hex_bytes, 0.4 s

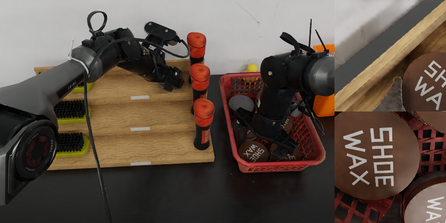R 178 545 353, -6 99 -8, 68 -2 -74, 74. L -17 468 525, 42 78 47, 74 0 -67, 65. Camera 569, -3 75 66, 100 4 0

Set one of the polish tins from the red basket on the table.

8018028017EE7F48196B88037FE7FD7FE7F97FE6BC
